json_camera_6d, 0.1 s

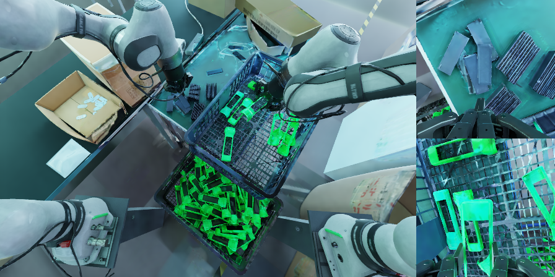R 213 -143 684, -23 23 95, 63 77 -4, 40. L -114 -202 734, 10 38 92, 87 -48 10, 0. Camera 731, -4 -37 -93
{"right": {"position": [0.213, -0.143, 0.684], "rotation": [0.740, -0.590, 0.323, 0.634, 0.773, -0.039], "gripper": 0.040}, "left": {"position": [-0.114, -0.202, 0.734], "rotation": [-0.475, -0.795, 0.377, 0.874, -0.476, 0.099], "gripper": 0.000}}

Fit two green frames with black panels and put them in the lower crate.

{"right": {"position": [0.213, -0.143, 0.684], "rotation": [0.739, -0.591, 0.324, 0.635, 0.772, -0.039], "gripper": 0.000}, "left": {"position": [-0.115, -0.196, 0.758], "rotation": [-0.476, -0.800, 0.366, 0.876, -0.467, 0.120], "gripper": 0.040}}
